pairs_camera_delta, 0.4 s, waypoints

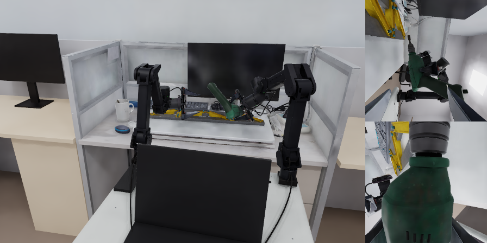R 243 -44 1346, -70 44 56, 42 89 -17, 70. L 77 -93 1399, 100 0 -1, -1 -97 -25, 87. Camera 593, 1 -92 -39

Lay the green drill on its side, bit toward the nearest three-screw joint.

R: position x=-44 y=-22 z=-1 rotation rx=+9.8 ry=-16.7 rz=+13.6 grip=-41 | L: position x=+12 y=+2 z=-4 rotation rx=+0.1 ry=+2.3 rz=+0.9 grip=+1
